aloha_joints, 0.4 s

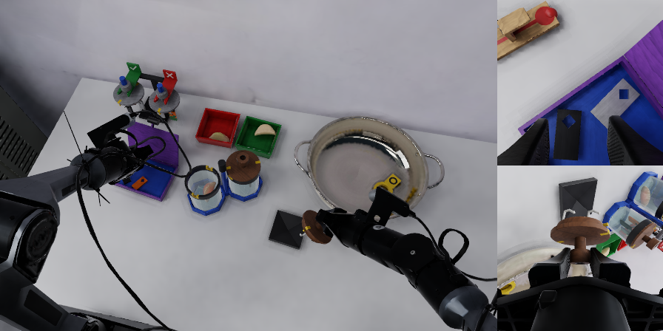R joints 21 80 -37 57 19 -14, 298 -115 115, 47 48 -74, 2 83 56, 26. L joints -1 100 -49 44 30 -88, 356 361 51, 34 36 -87, 73 -68 0, 33. Camera 22 -10 796, 47 10 -88, 20 -98 0
[-0.019, 1.744, -0.854, 0.776, 0.519, -1.531, 0.34, 0.369, 1.401, -0.640, 0.987, 0.328, -0.244, 0.26]

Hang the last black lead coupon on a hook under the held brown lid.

[-0.023, 1.746, -0.856, 0.778, 0.537, -1.533, 0.34, 0.369, 1.401, -0.640, 0.987, 0.328, -0.244, 0.00]
